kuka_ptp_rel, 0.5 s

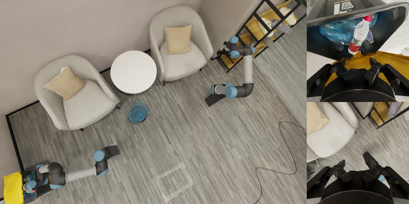R joints -205 -113 97 -72 -90 17, 332 -856 274, -3 1 -100, -67 -74 1, 85. L joints -105 -26 63 -181 -84 -168, 83 1810 -94, 10 80 -59, -93 28 23, 81. Camera -149 265 1869, 22 -11 -97, -46 -89 0

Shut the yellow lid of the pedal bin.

L: PTP_REL {A1 0.08, A2 -1.30, A3 6.50, A4 -11.63, A5 -1.74, A6 -7.21}
L: GRIP(80.5)
